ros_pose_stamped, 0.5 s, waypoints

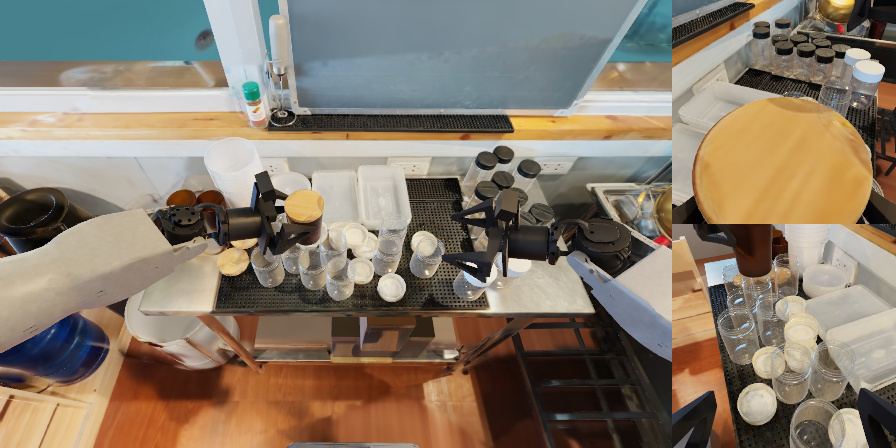R 481 -150 209, 32 86 -39, 94 -35 -1, 89. L 526 125 207, 35 -88 -31, -93 -37 1, 66. Base. Head 0 55. Camera 158 60 721, 57 1 -82, 1 -100 0
right_pose: {position: {x: 0.4813, y: -0.1501, z: 0.2092}, orientation: {x: -0.687, y: -0.474, z: -0.451, w: 0.316}}
right_gripper: {position: 0.0890}
left_pose: {position: {x: 0.5260, y: 0.1250, z: 0.2074}, orientation: {x: 0.673, y: -0.452, z: 0.484, w: 0.329}}
left_gripper: {position: 0.0665}
base: {forward: 0.0000, left: 0.0000, turn_left: 0.000}
head: {pan: 0.000, tilt: 0.966}

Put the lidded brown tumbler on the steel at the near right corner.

right_pose: {position: {x: 0.4954, y: -0.1006, z: 0.2050}, orientation: {x: -0.643, y: -0.507, z: -0.450, w: 0.357}}
left_pose: {position: {x: 0.5154, y: 0.0663, z: 0.2053}, orientation: {x: 0.644, y: -0.495, z: 0.459, w: 0.361}}
left_gripper: {position: 0.0254}
base: {forward: -0.0002, left: 0.0001, turn_left: 0.000}
